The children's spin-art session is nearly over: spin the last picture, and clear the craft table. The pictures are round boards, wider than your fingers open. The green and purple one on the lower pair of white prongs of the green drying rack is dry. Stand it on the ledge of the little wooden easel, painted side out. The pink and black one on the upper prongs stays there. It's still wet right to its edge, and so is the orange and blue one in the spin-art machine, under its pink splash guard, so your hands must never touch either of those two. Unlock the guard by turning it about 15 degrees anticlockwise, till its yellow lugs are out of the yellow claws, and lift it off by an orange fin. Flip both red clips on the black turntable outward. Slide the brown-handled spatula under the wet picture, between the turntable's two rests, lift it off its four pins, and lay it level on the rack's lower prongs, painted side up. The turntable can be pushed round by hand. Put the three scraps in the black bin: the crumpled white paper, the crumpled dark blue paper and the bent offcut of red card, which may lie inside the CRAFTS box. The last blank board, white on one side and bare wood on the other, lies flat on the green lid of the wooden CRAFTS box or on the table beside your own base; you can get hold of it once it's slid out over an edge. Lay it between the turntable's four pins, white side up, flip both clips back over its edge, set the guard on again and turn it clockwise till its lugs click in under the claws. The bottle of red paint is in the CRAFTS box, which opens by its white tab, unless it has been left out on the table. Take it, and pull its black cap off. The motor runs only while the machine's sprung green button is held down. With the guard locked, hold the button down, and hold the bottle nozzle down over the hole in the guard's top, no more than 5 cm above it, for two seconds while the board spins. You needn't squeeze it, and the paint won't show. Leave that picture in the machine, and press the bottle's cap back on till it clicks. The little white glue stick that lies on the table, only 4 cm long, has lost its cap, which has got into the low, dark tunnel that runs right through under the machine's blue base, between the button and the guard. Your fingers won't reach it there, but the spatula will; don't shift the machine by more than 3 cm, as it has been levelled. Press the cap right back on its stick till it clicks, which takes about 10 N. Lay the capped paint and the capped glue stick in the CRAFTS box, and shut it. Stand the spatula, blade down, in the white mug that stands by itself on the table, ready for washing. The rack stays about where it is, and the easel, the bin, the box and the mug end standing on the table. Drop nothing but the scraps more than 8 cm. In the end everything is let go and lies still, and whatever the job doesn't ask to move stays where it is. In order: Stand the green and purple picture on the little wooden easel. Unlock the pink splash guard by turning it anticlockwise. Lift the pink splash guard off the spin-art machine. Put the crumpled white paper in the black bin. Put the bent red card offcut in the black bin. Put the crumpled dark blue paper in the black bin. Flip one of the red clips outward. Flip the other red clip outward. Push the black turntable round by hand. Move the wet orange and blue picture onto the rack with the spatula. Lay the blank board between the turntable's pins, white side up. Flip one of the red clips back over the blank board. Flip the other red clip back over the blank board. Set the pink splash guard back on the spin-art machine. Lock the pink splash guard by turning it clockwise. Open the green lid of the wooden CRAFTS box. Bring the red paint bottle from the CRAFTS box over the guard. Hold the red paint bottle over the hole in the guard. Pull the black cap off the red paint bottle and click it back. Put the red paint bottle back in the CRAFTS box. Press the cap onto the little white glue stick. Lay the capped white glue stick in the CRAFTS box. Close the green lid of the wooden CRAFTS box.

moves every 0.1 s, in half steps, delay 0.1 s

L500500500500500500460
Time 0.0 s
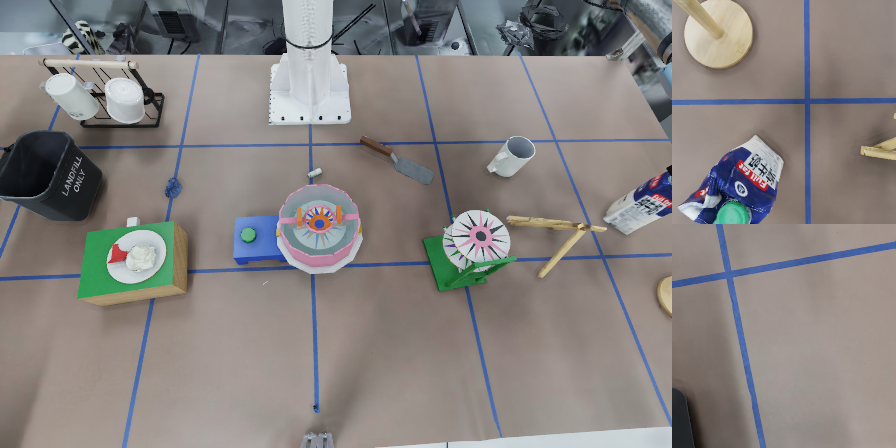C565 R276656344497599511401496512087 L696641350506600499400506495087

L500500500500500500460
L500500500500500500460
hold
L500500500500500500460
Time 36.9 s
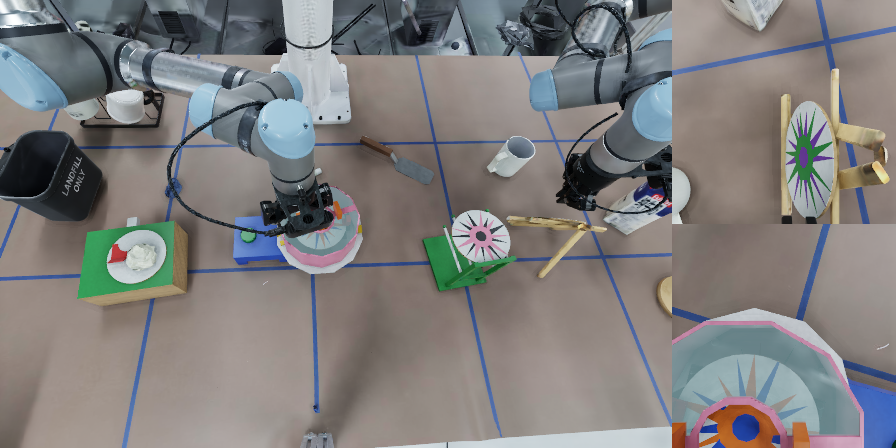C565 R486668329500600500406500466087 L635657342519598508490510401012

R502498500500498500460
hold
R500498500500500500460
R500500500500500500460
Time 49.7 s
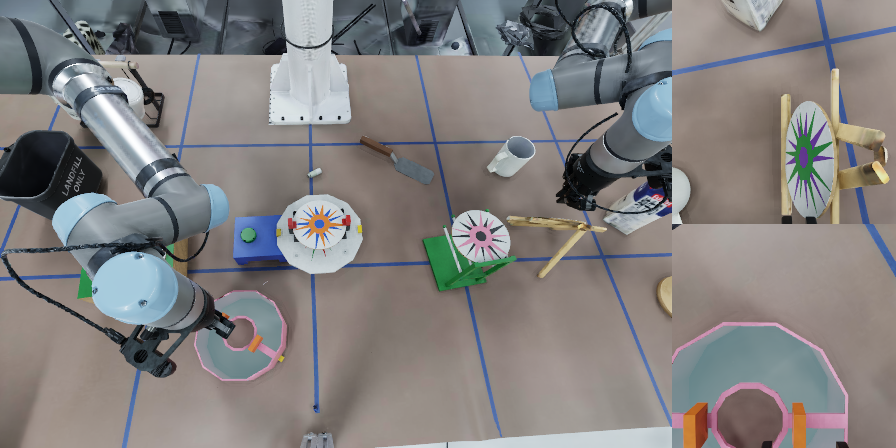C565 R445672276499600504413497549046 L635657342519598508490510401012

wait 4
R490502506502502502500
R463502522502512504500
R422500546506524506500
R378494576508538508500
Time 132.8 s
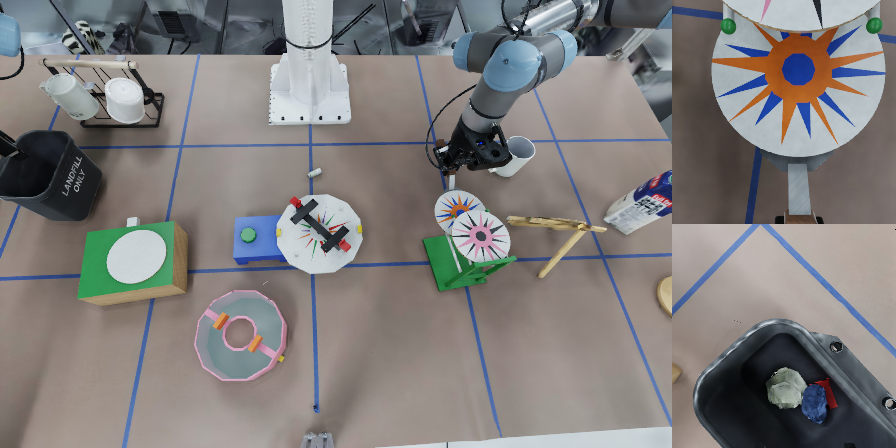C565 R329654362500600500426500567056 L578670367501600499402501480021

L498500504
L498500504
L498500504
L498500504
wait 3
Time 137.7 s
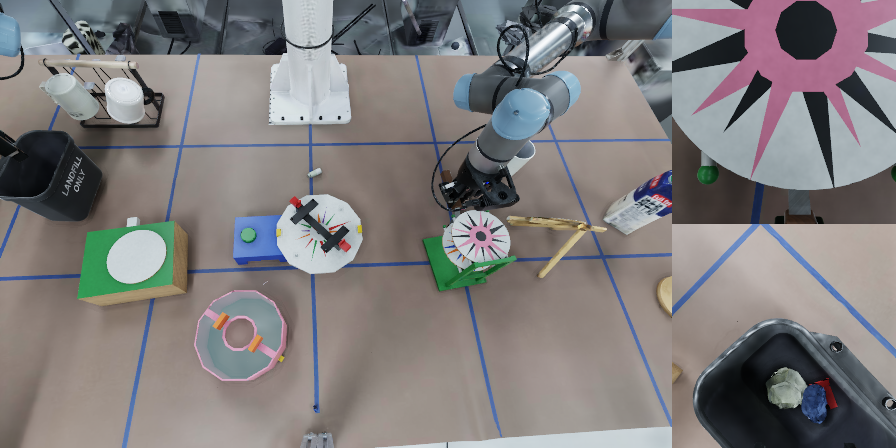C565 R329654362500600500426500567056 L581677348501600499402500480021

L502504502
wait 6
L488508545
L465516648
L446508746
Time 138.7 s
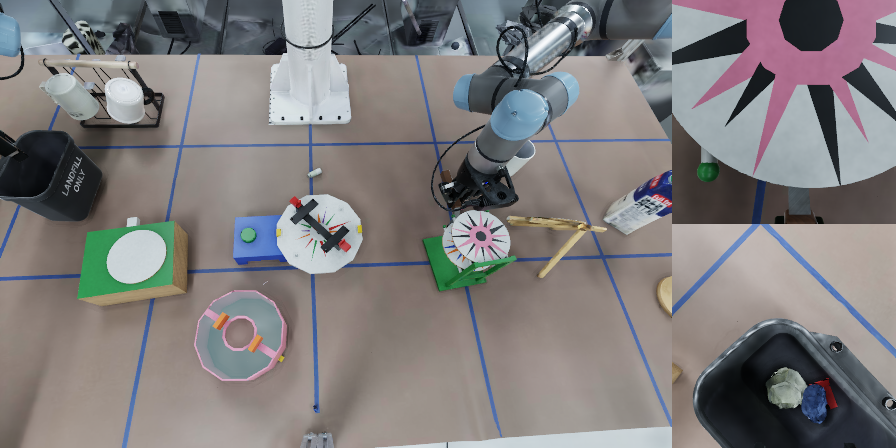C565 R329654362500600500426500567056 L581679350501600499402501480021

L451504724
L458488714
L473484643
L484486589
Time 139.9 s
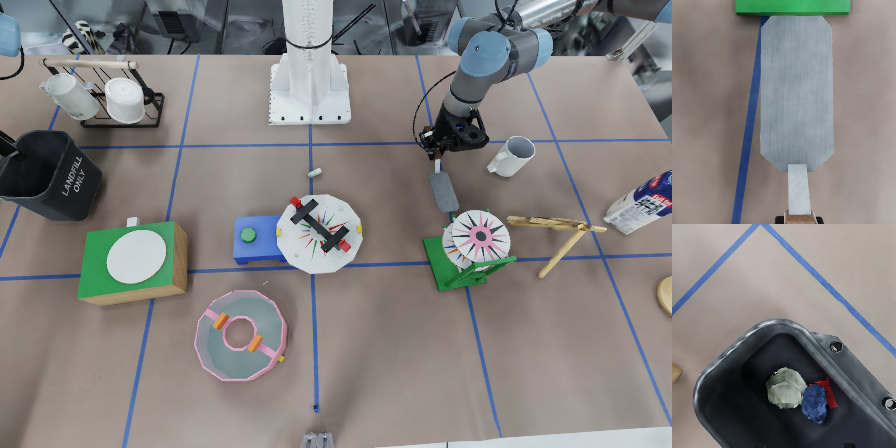C565 R329654362500600500426500567056 L574678385501600499402500481021

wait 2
L488508497
L450524494502500500490
L392544491504502500490
L324566494508504500490
L260574502510506500490
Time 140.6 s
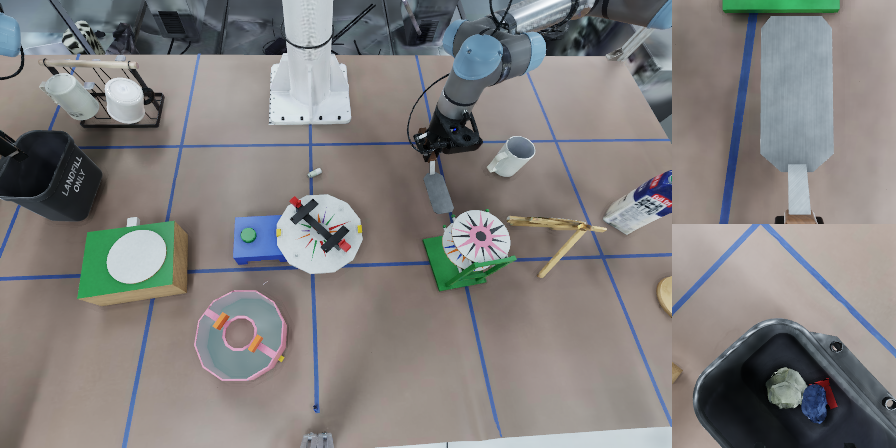C565 R329654362500600500426500567056 L568681384501600499402500481021

L296560504508504500490
L263554517510506500490
L244542532510506500490
L294530528508504500490
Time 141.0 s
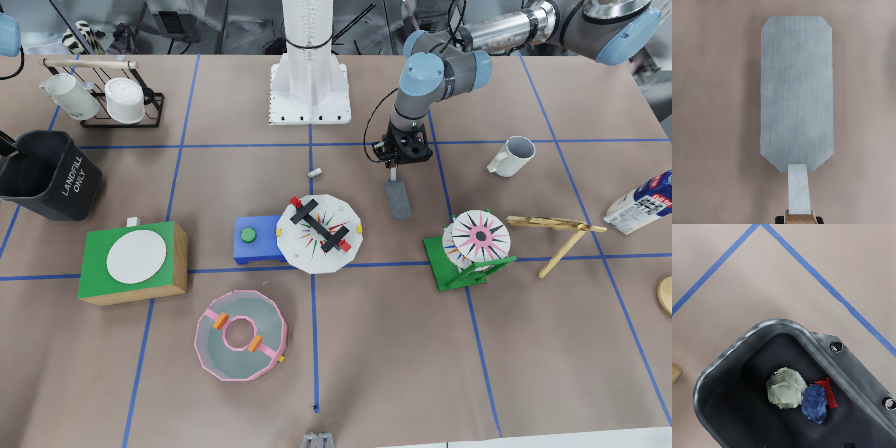C565 R329654362500600500426500567056 L542688384500600503401501483021

L282520540508504502490
L298508542508504502490
L330504540506504500490
L376500530
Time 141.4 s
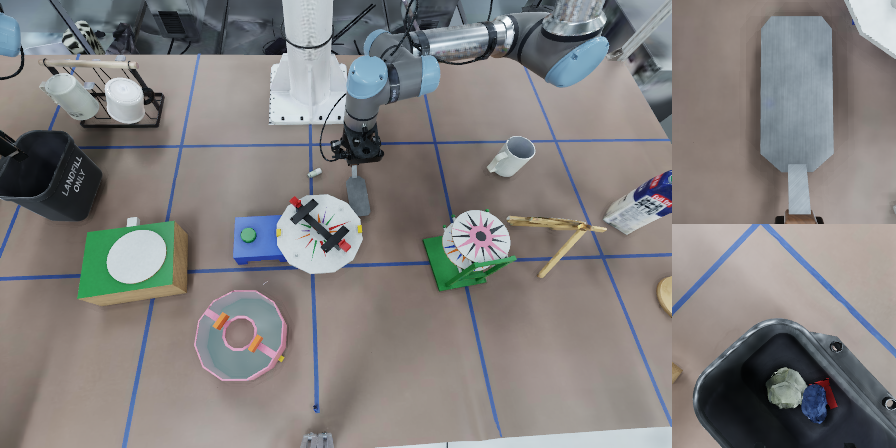C565 R329654362500600500426500567056 L513691389500600507401501485021

L423500520
L459500512
L480500507
L490502504
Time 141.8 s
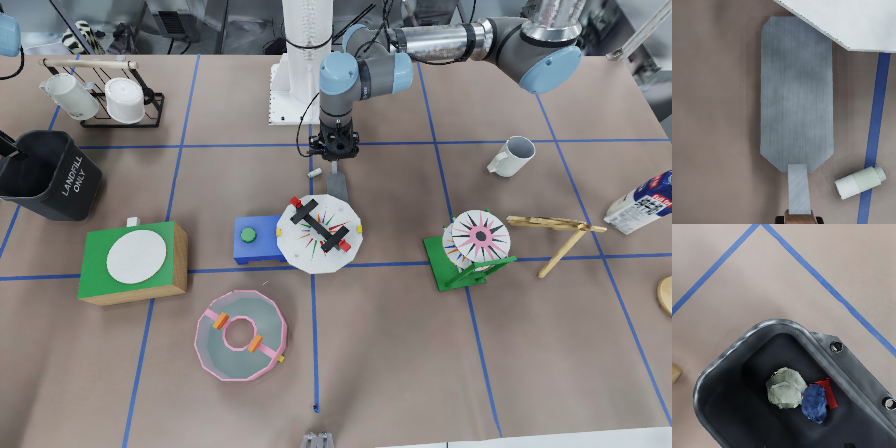C565 R329654362500600500426500567056 L505691391500600508401501486021

L496502502
hold
hold
hold
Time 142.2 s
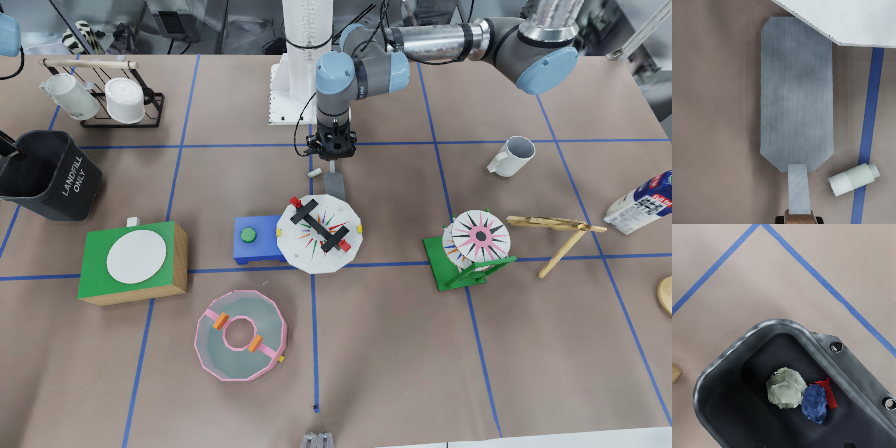C565 R329654362500600500426500567056 L503691391500600508401501486021

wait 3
L480502497502500502490
L422504488506502502490
L347500481510504502490
L271488475516508503490
L299486478514506503490
L275466481514508503490
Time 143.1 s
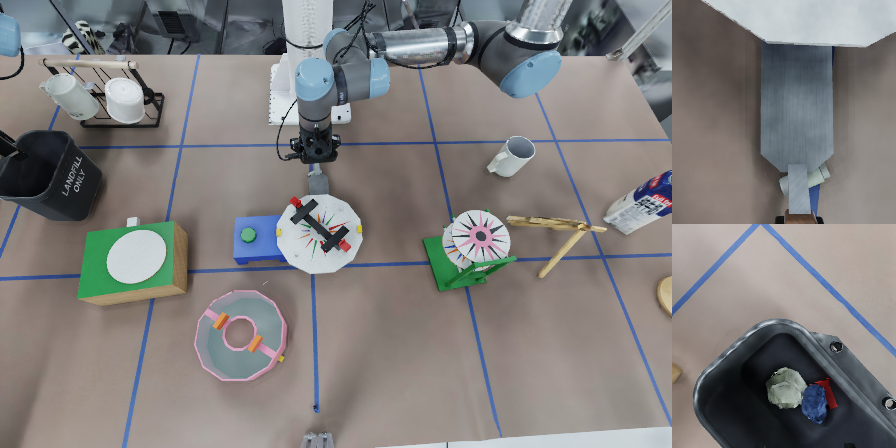C565 R329654362500600500426500567056 L489692390499599512401501487021

L280452487514508503490
L308450491512506501490
L358458497510506500490
L410470500506504500490
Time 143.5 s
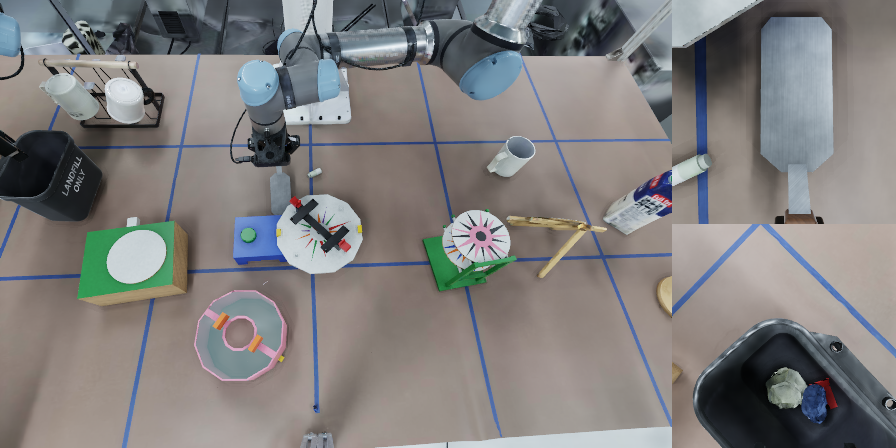C565 R329654362500600500426500567056 L464688387499599517400501490021

L450482502
L474490503
L486494503
L492496504
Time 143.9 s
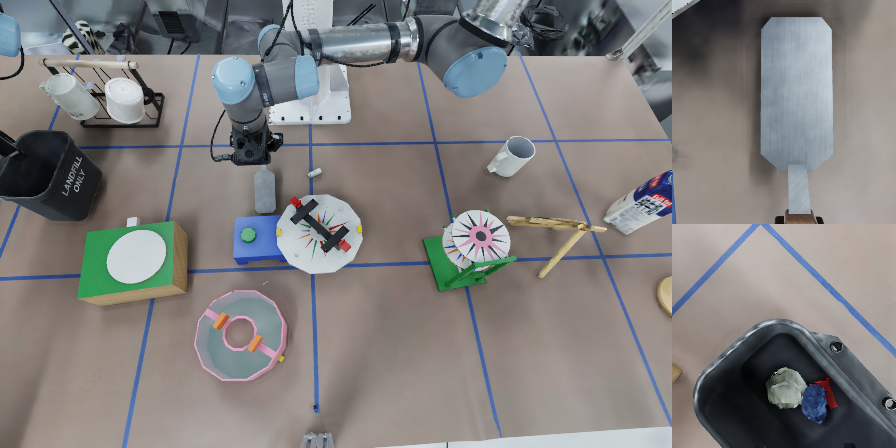C565 R329654362500600500426500567056 L456685387499598519400501492021

L496498502
L498498502
hold
hold
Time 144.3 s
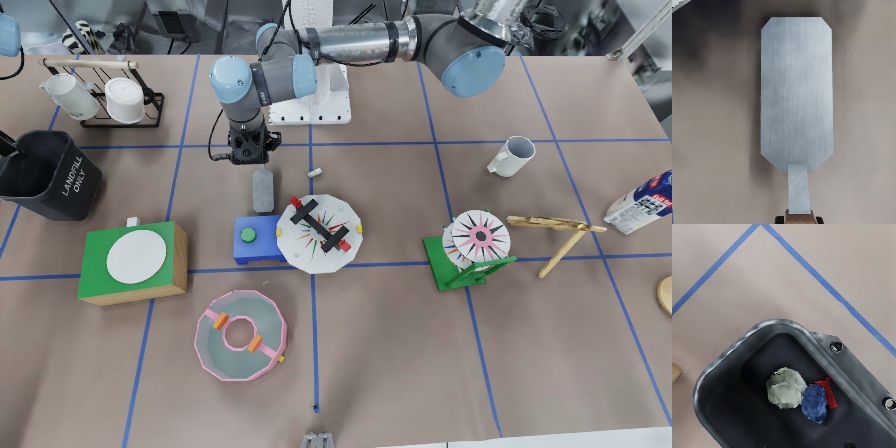C565 R329654362500600500426500567056 L455685387499598519400501492021

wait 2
L502510492496500500490
L503520486492500500490
L501530478488500499490
L503540474484500499490
L503544472484500497490
L503546472482500497490
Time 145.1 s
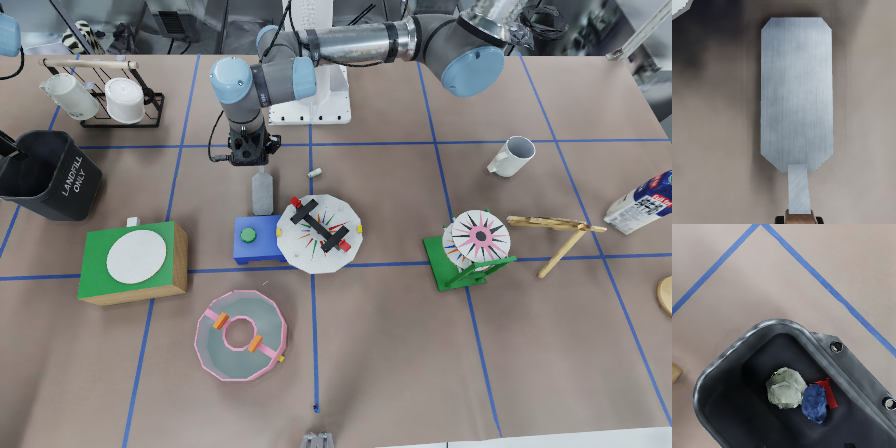C565 R329654362500600500426500567056 L455687385499599515400500492021

L505542474484498497490
L506536468486498499490
L506530464486498499490
L506526458488500499490
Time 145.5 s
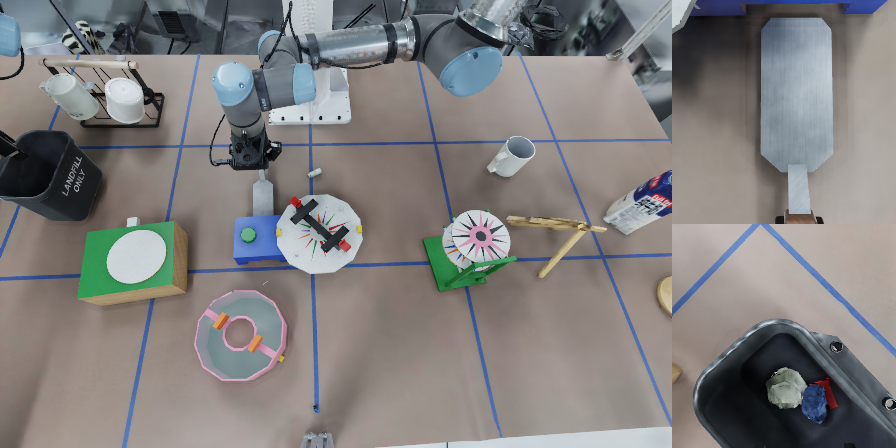C565 R329654362500600500426500567056 L455692382500600508400500492021

L508524454488500499490
L508522452488500497490
L509520448488500497490
L507518446488500497490
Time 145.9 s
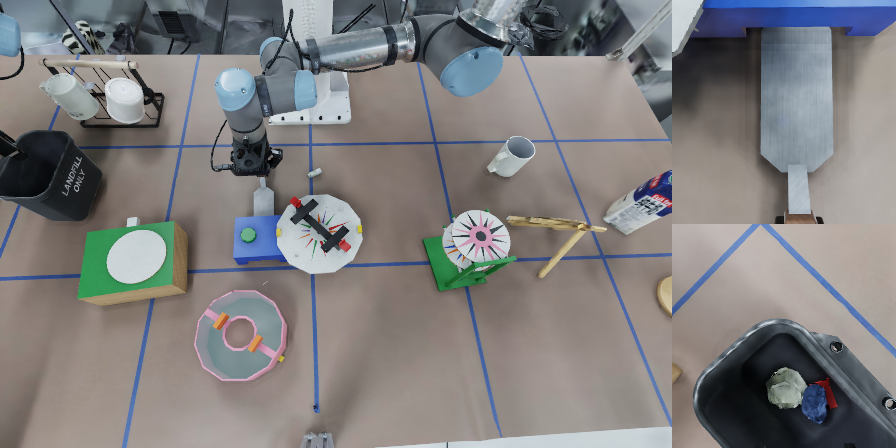C565 R329654362500600500426500567056 L456695377500600503400501492021

L504514454490500500490
L504512454490500500490
L504510452492500500490
L504510450492500500490
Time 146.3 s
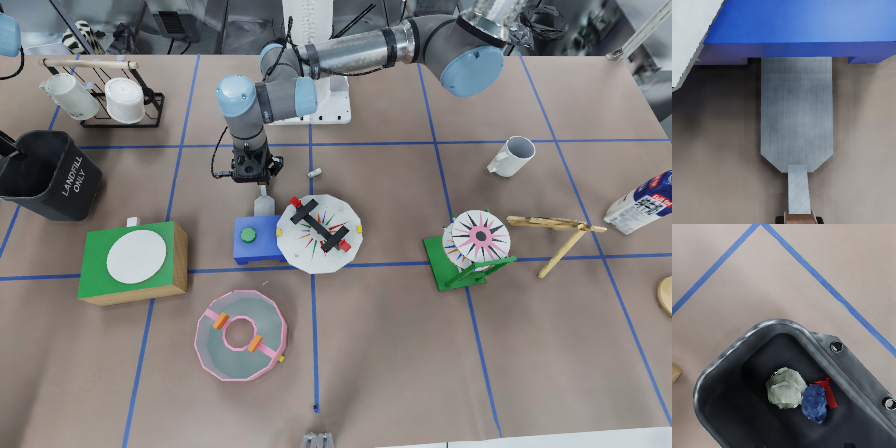C565 R329654362500600500426500567056 L456697372501600499400501492021

L505510448492500500490
L505510446492500500490
L502508454492500500490
L502506454
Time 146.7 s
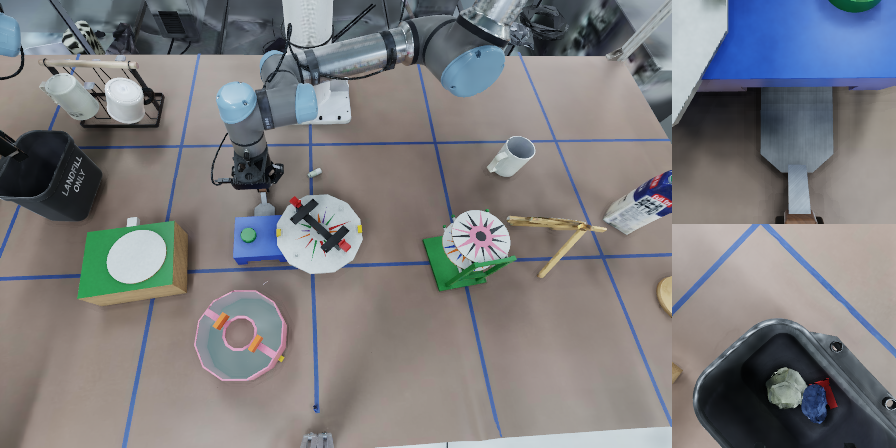C565 R329654362500600500426500567056 L456698367501600496400501492021

L502504454
L504502452
L504502450
L504500450
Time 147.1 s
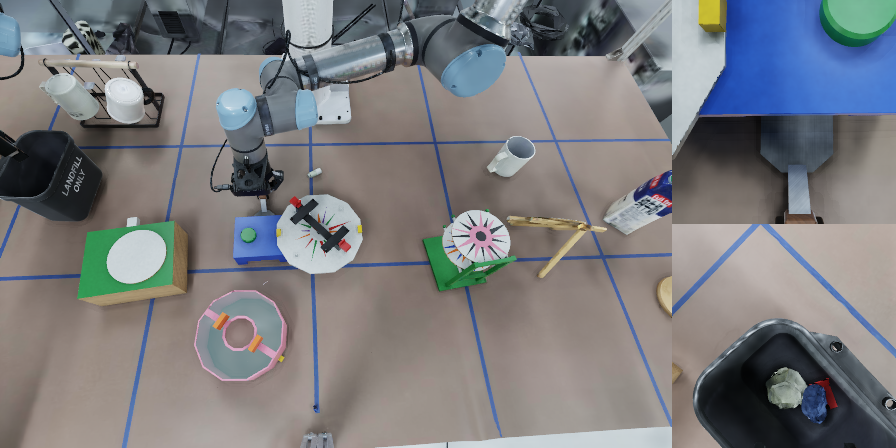C565 R329654362500600500426500567056 L457699362501600494400501492021

L504500450498500500490
L504500450
L505502448
L504500460
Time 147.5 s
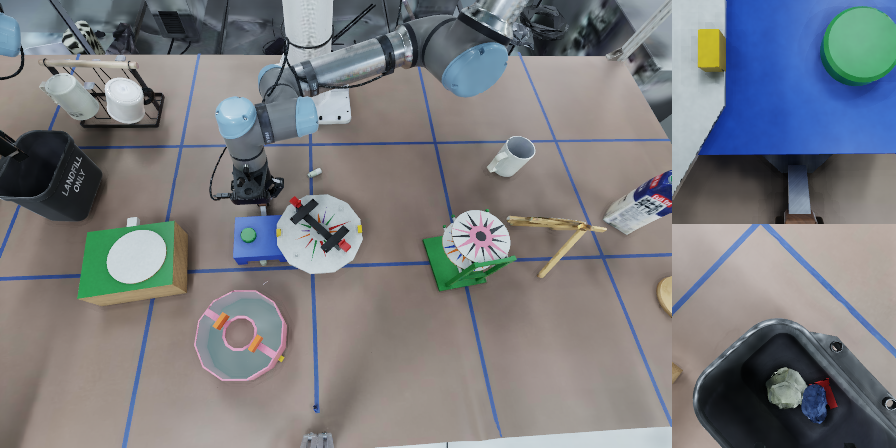C565 R329654362500600500426500567056 L457699357501600494400501492021

L501500470
L501500482
L501500488
L500498492
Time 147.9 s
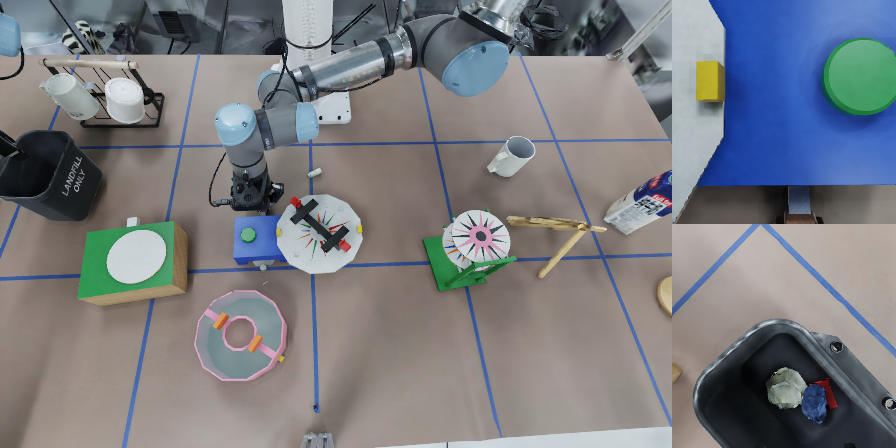C565 R329654362500600500426500567056 L457699353501600494400501492021

L502498494
L500498508
L499498520
L498498534
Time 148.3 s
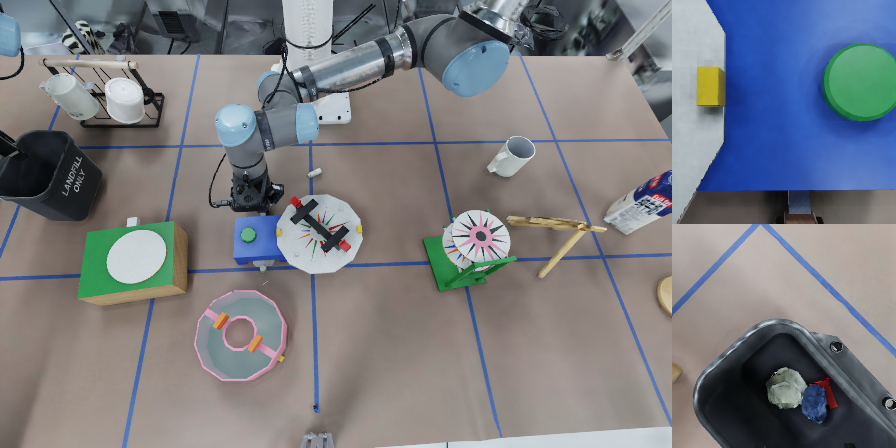C565 R329654362500600500426500567056 L457699353501600494400501492021

L498500544
L499502552
L497500554
L497500552502500500490
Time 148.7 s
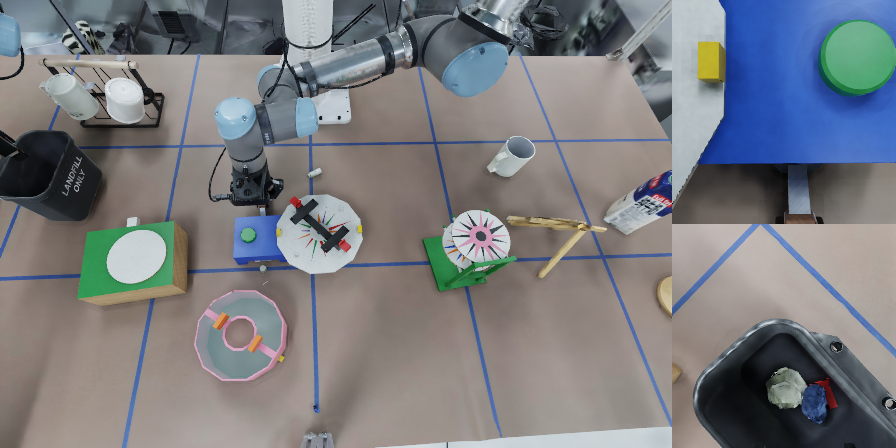C565 R329654362500600500426500567056 L457699357501600493400500492021

L497498552
L497496552506500500490
L499496554506500500490
L499494554508500500490
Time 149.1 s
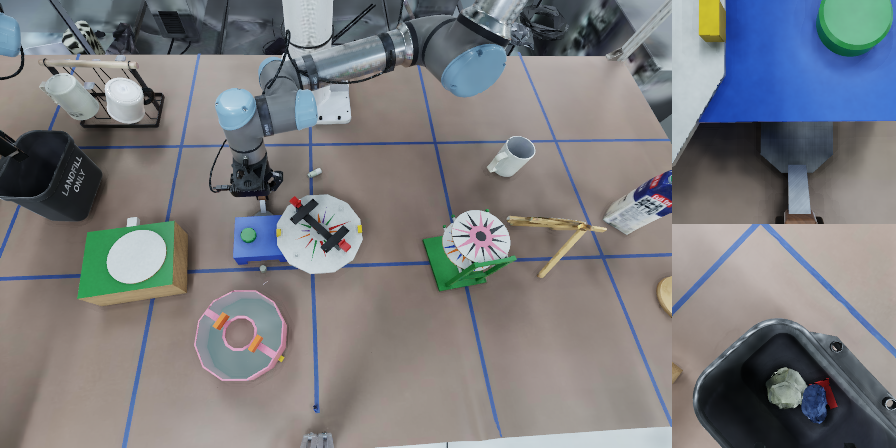C565 R329654362500600500426500567056 L456698363501600495400500492021

L499494556508500500490
L497494556508500500490
L497494554508500500490
L497492552508500500490
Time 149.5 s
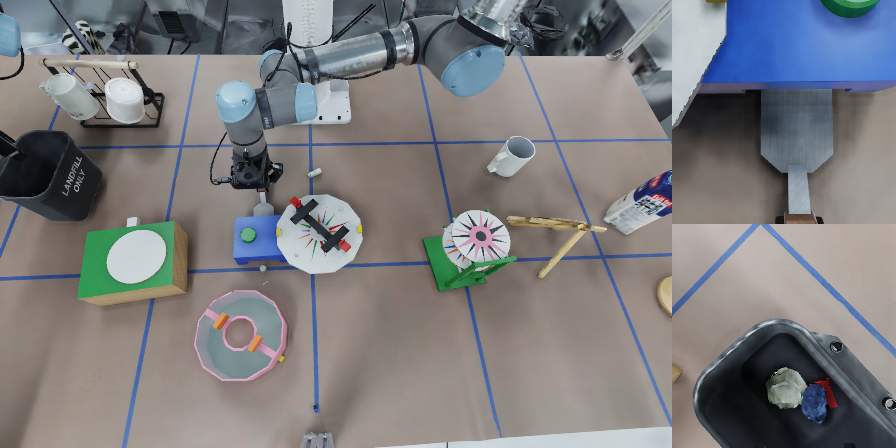C565 R329654362500600500426500567056 L456697368500600497400500492021

L497490552510500500490
L499488552510500500490
L499486552512500501490
L499486552512500501490
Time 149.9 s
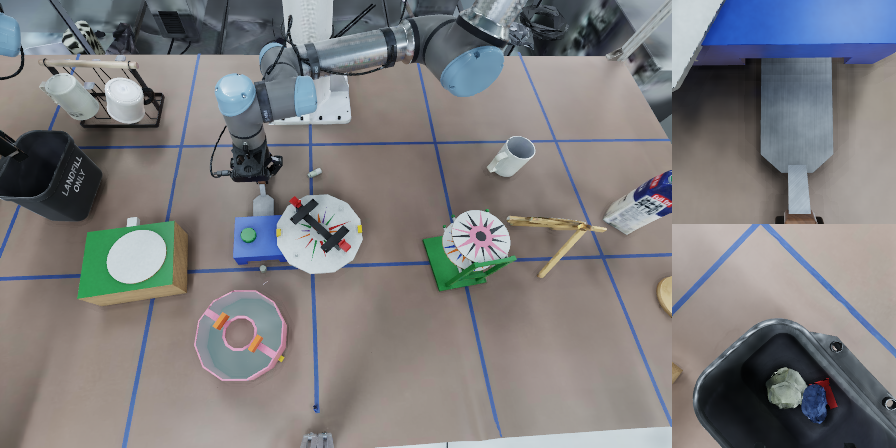C565 R329654362500600500426500567056 L455696374500600501400500492021

L500486550512500501490
L498486548512500501490
L498490540510500500490
L498484536508500500490
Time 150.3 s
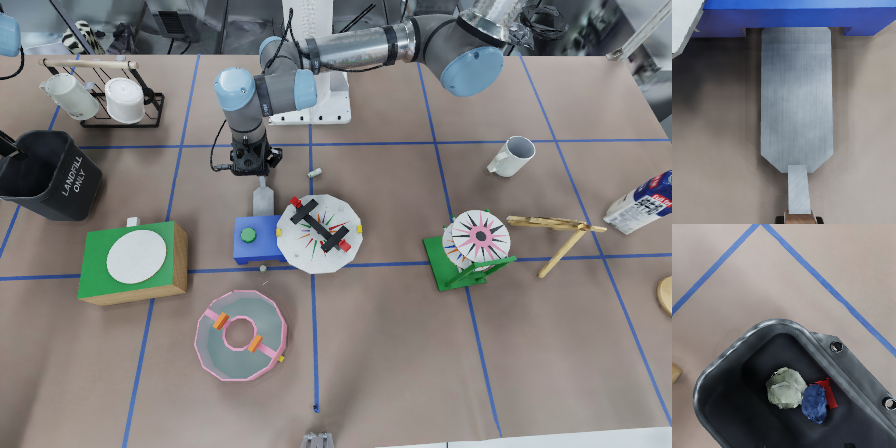C565 R329654362500600500426500567056 L455693379500600506400500492021

L500476534508500500490
L500470532508500500490
L500466532508500500490
L500462534508500500490
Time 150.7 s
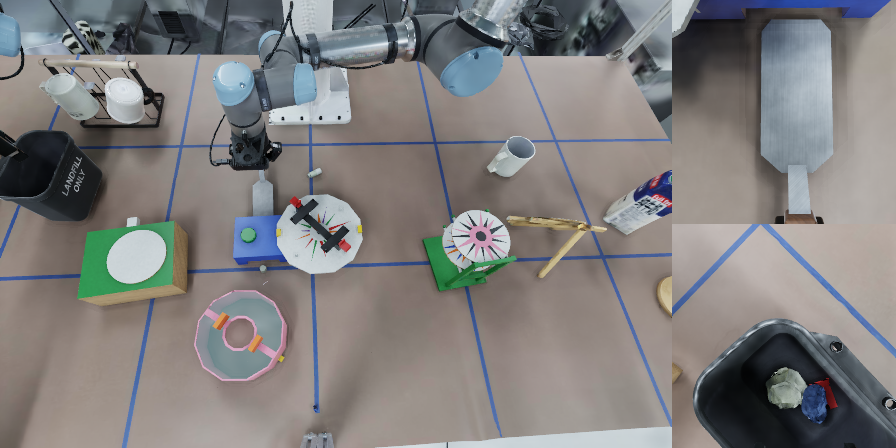C565 R329654362500600500426500567056 L455691383499600509400500492021

L500462534508500500490
L501466530508500500490
L501476524506500498490
L501486516
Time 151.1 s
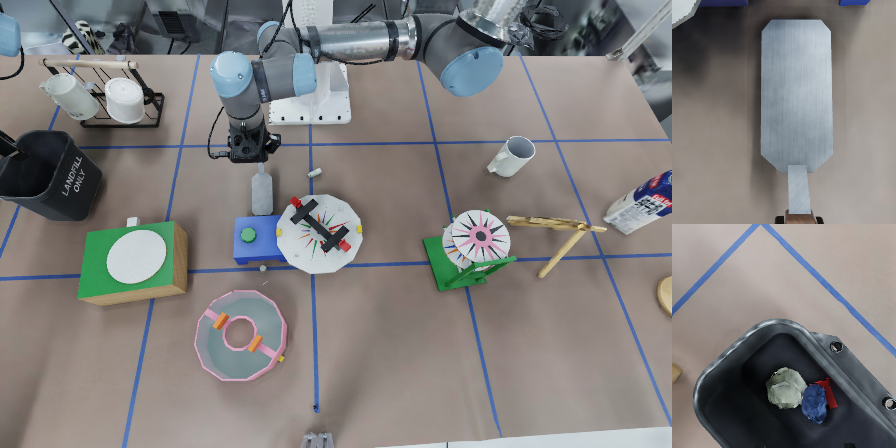C565 R329654362500600500426500567056 L455686386499599512400500492021

L502492510
L500494508
L498496506
L498498506
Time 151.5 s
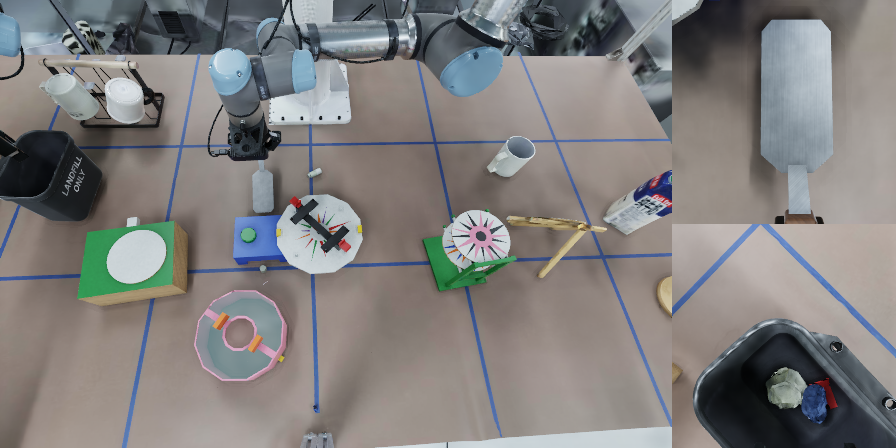C565 R329654362500600500426500567056 L455685387500599513400501492021

L498498506
L498500504
hold
hold
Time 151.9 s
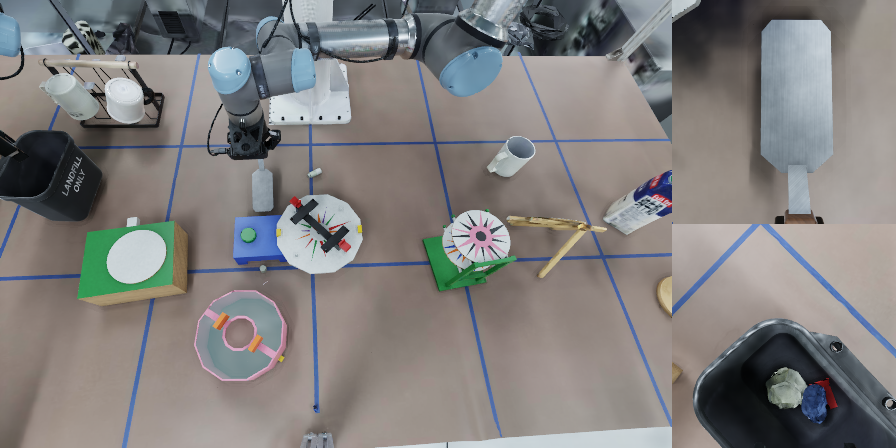C565 R329654362500600500426500567056 L455685388500599514400501492021

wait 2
L504494498
L514476493498506500490
L531448487496514498490
L555416481492522496490
L583384472490532492490
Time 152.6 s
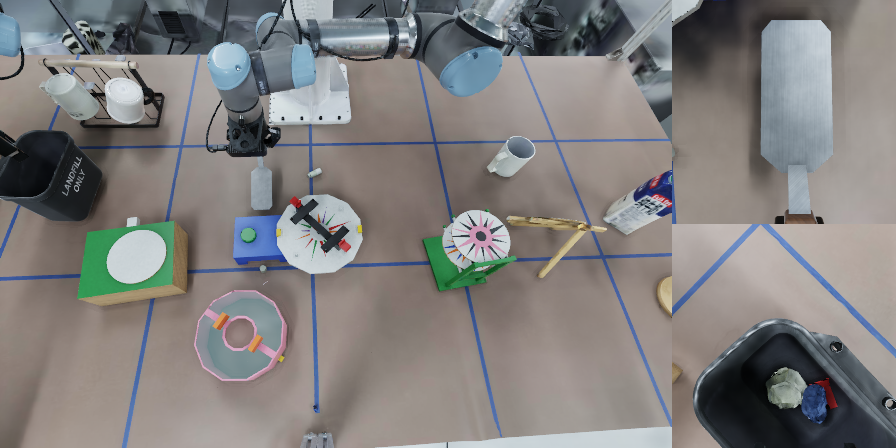C565 R329654362500600500426500567056 L455682387500599513400501494021

L610352471488540489490
L637326475489548487490
L667308480489554485490
L639348487491544488490
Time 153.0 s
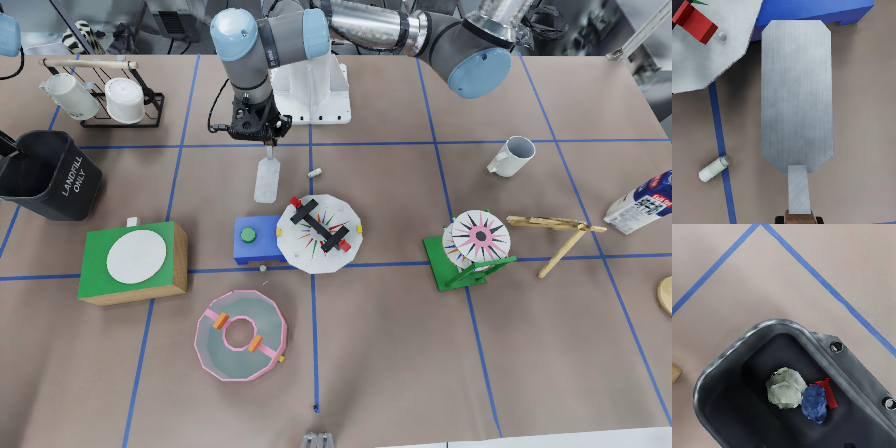C565 R329654362500600500426500567056 L466665385505600508401504510021

L658342494491546486490
L680338501491550484490
L710326508493554480490
L674362508495544484490
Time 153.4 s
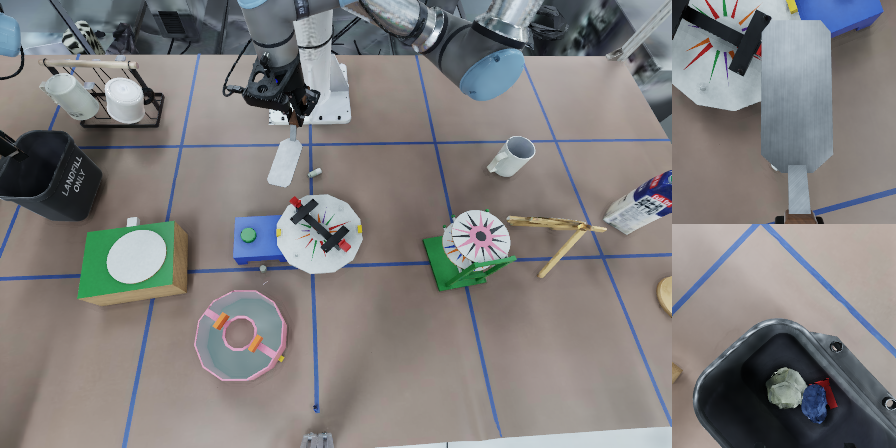C565 R329654362500600500426500567056 L485645384512599503405511530021

L689364517497544482490
L699370524497544482490
L713370530499546480490
L717378534499546480490
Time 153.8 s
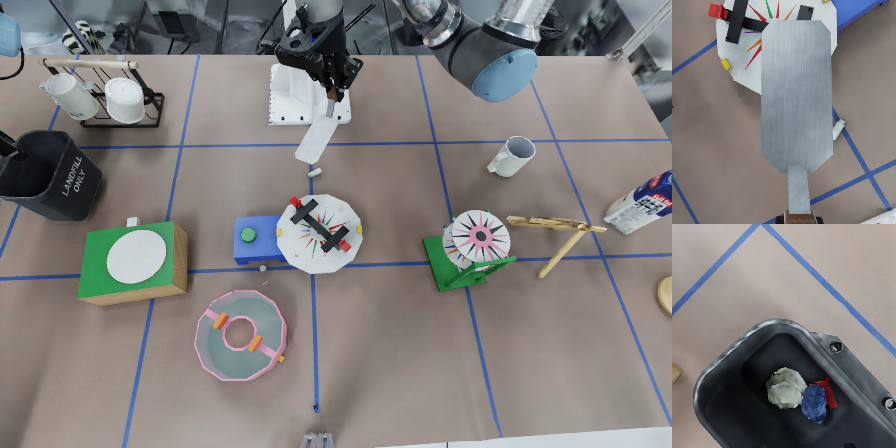C565 R329654362500600500426500567056 L507627386519598498414518547021

L705394536499542480490
L675416532501536482490
L633440524501526486490
L589464516500516490490
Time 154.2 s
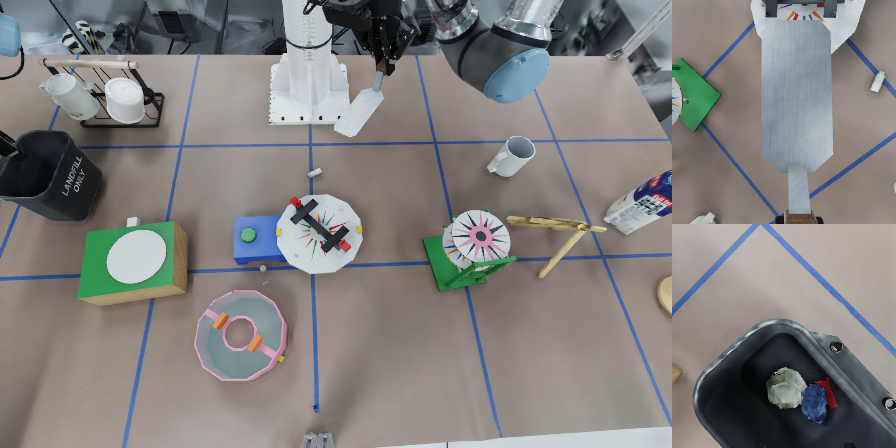C565 R329654362500600500426500567056 L531614390526596493425524562021

L554480509500510494490
L530490503
L516496501
L510498498
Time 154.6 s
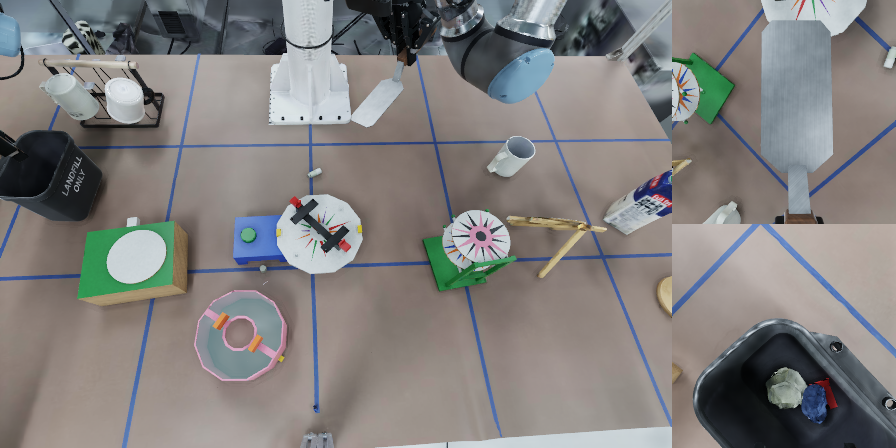C565 R329654362500600500426500567056 L539610391528596492429526566021

L506500498
L504500498
hold
hold
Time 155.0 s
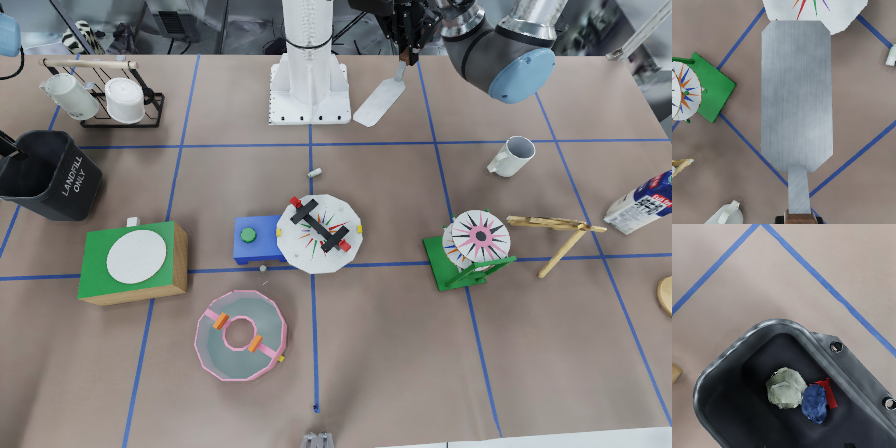C565 R329654362500600500426500567056 L540610391528596492430526566021

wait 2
L508506498500500498490
L534524492504504490490
L577550484507512480490
L627578476514520467490
L684602473522526453490
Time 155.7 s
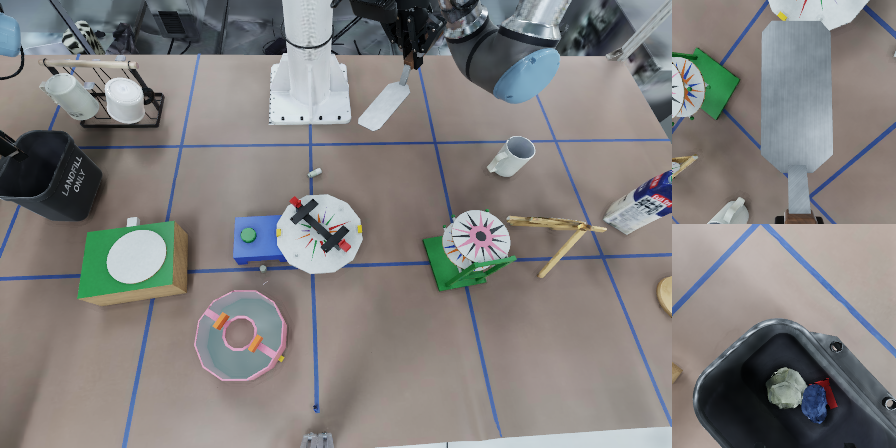C565 R329654362500600500426500567056 L544613390532594492432528568021

L735616475531532441490
L697592481526526453490
L731592491535528448490
L762586503543528444490
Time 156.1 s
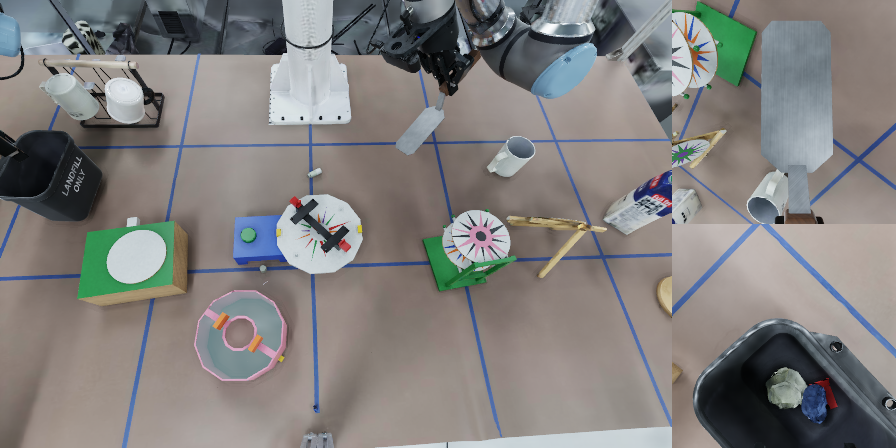C565 R329654362500600500426500567056 L571626387552585497449534579021

L714566504536522456490
L749560518544524450490
L771548531553522448490
L717534528542518460490
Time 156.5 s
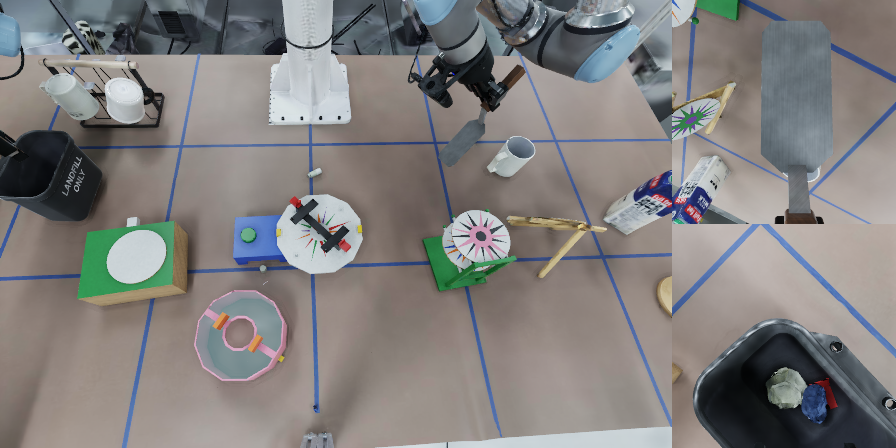C565 R329654362500600500426500567056 L600635388569572505464528589021

L736524541548516458490
L736512549552514460490
L736502557554512461490
L715494558550510464490
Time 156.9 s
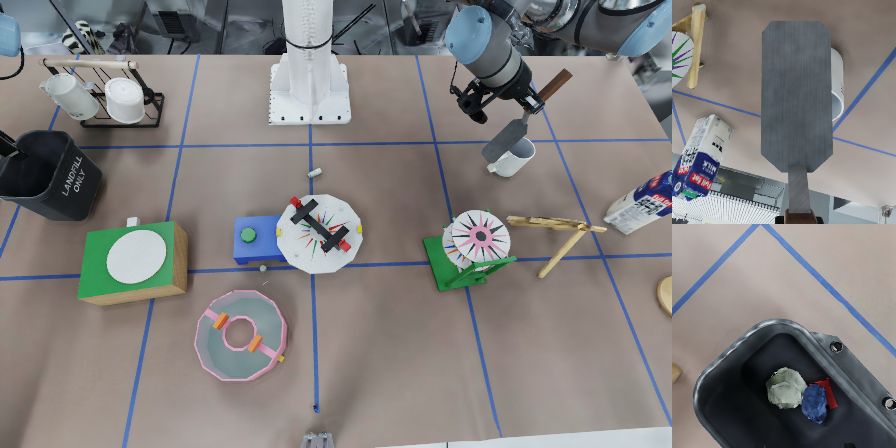C565 R329654362500600500426500567056 L628638393581557513475515596021

L668492550541506472490
L610492535527504481490
L565496521516502491490
L533498512508502494490
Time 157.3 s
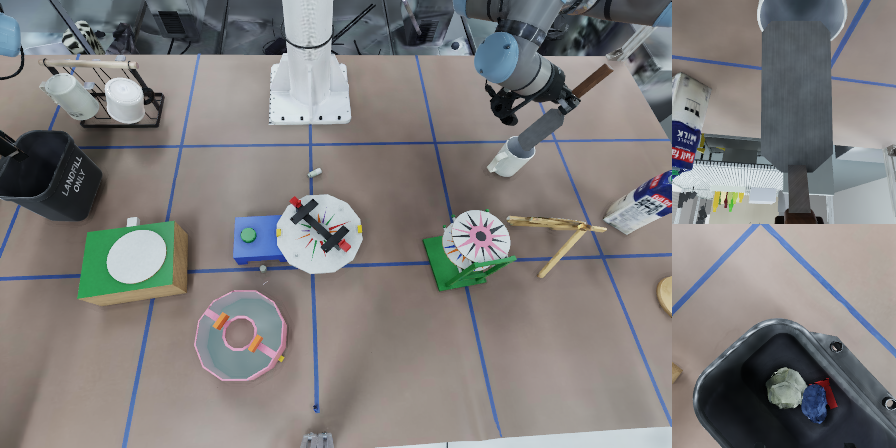C565 R329654362500600500426500567056 L646637398587546518478503597021

L516500505
L506500502
hold
hold
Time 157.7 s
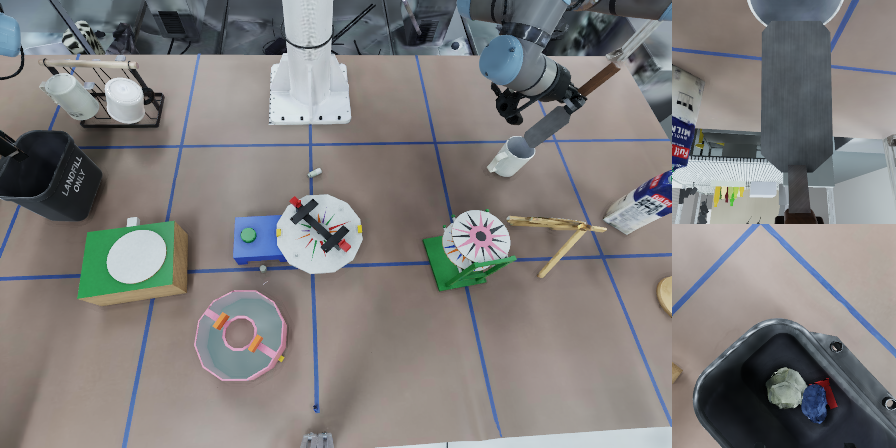C565 R329654362500600500426500567056 L649637399588544519478501598021

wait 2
L498512500
L496524498
L494536498500500502490
L494542498
L494546498
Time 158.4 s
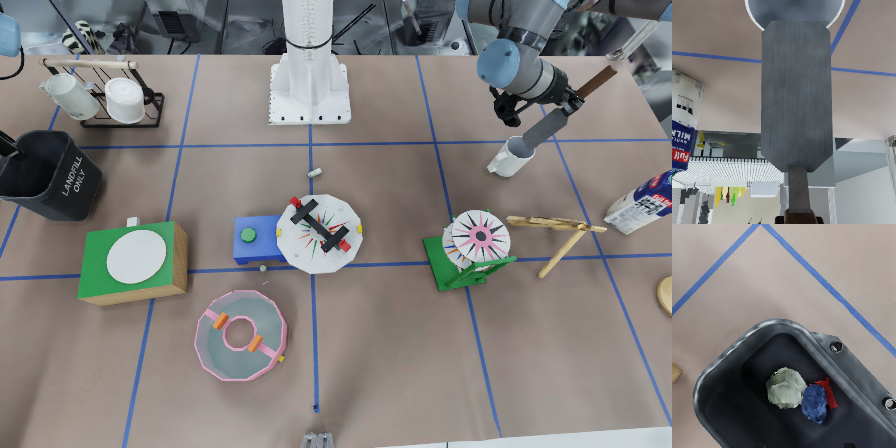C565 R329654362500600500426500567056 L649639399588544519479500598021

L494542498
L494542498
L494544500500498502490
L494544500
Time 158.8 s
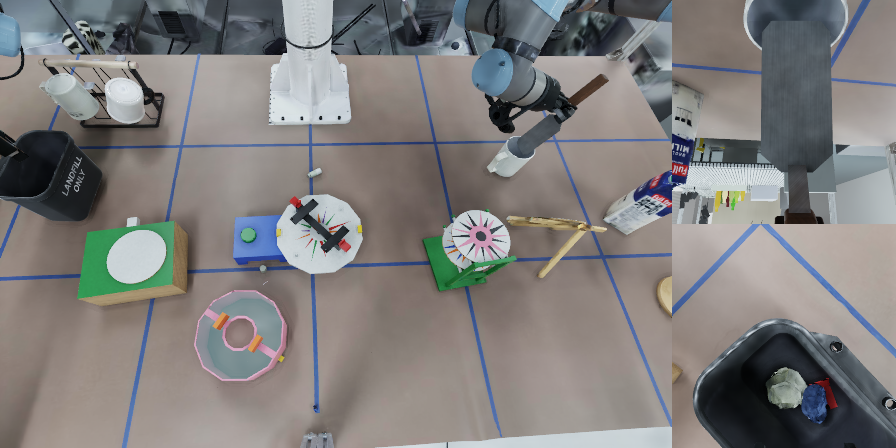C565 R329654362500600500426500567056 L648644399588544519479500598021

L494544500
L494542498498500502490
L494538498
L494532498
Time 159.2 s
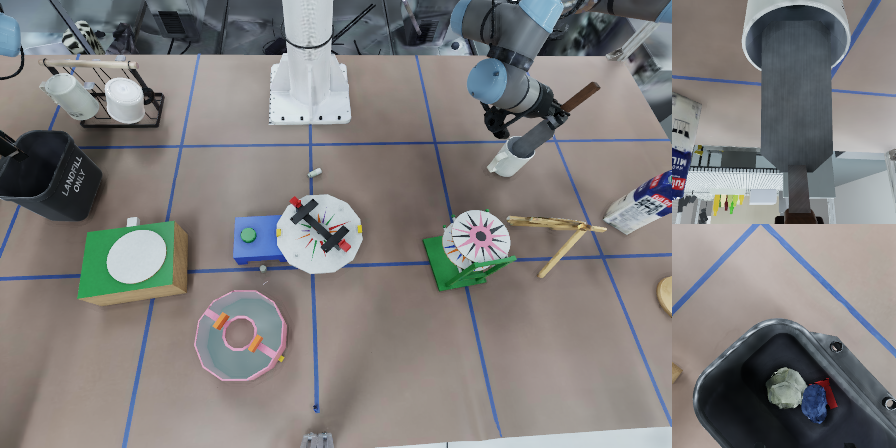C565 R329654362500600500426500567056 L648650398587545519479500598021

L496530500
L496528500500500502490
L496526500
L496524500
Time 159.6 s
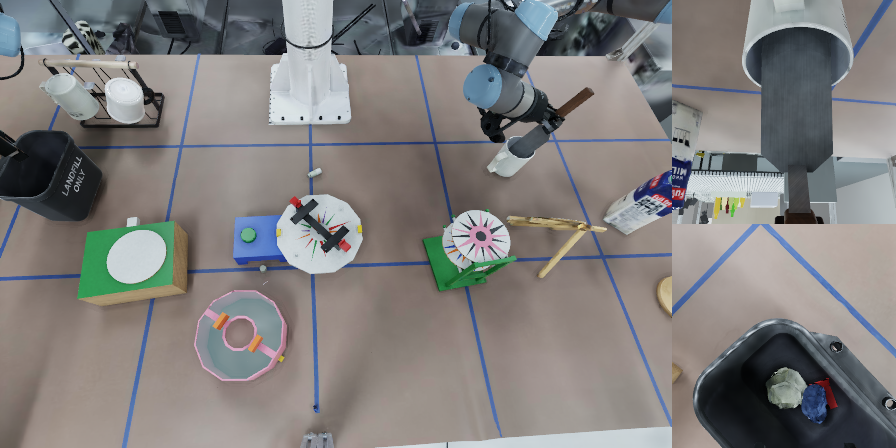C565 R329654362500600500426500567056 L647653398587545518479501598021

L496522500
L498520500
L498518500
L498516498
